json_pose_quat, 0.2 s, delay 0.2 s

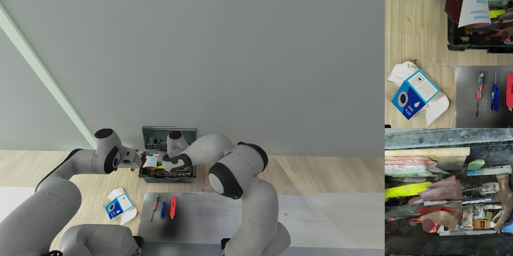R 466 67 240, 2 9 -100, 0 -100 -9, 78. L 322 306 400, -3 0 -100, 0 -100 0, 78. Camera -94 -54 1204, 66 1 -75, 2 -100 1
{"right": {"position": [0.466, 0.067, 0.240], "rotation": [0.044, -0.999, 0.003, -0.012], "gripper": 0.078}, "left": {"position": [0.322, 0.306, 0.400], "rotation": [0.002, -1.000, 0.001, 0.017], "gripper": 0.078}}

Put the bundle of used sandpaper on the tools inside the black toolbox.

{"right": {"position": [0.465, 0.066, 0.241], "rotation": [0.044, -0.999, 0.003, -0.013]}}
